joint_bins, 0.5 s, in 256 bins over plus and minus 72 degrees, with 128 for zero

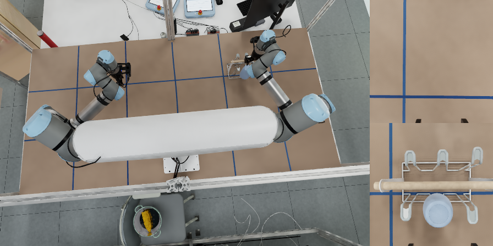R joints 74 -76 106 -104 132 23, 552 -558 264, 0 0 -100, -1 -100 0, 71. L joints -58 -116 -119 -65 -128 48, 490 346 303, 0 0 -100, -100 1 0, 50. Camera -160 -26 1645, 23 -2 -97, -9 -100 -1

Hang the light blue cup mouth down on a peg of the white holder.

done
